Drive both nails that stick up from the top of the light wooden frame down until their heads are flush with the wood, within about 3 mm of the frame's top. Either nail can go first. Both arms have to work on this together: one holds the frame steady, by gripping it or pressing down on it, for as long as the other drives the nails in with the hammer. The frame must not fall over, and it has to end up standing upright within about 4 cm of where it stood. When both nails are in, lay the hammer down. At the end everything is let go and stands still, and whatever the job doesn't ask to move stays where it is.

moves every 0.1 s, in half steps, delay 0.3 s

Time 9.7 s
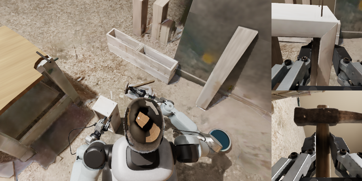C562 R484745388414494550511401508020e615764288 L453779352547510588588500453026e424739201

R443476439510490503490
R463480457506492502490
R484480479504496502490
R493478485
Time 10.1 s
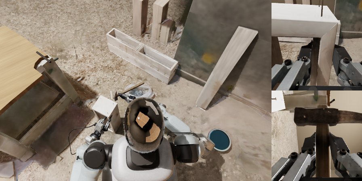C562 R467742373409492541507400497020e608769290 L453779352547510588588500453026e424739201

R497476490
R497478490
R497478492
R497480492
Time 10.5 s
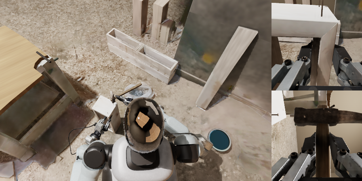C562 R464742370409492540507400496020e606771290 L453779352547510588588500453026e424739201

R499484494
R500488496
R500492498
R500496500
hold
